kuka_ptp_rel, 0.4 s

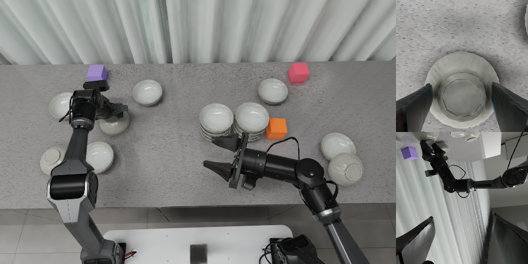R joints 18 62 -56 83 56 105, 223 -37 279, 30 94 -15, -92 33 21, 66. L joints 2 113 -102 -1 63 -7, 475 315 57, 35 3 -94, 10 -100 0, 67. Camera 0 5 850, 44 -2 -90, -3 -100 0

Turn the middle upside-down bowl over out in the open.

R: PTP_REL {A1 0.44, A2 -0.10, A3 0.04, A4 0.04, A5 -0.92, A6 0.31}
R: GRIP(65.8)
L: GRIP(67.3)
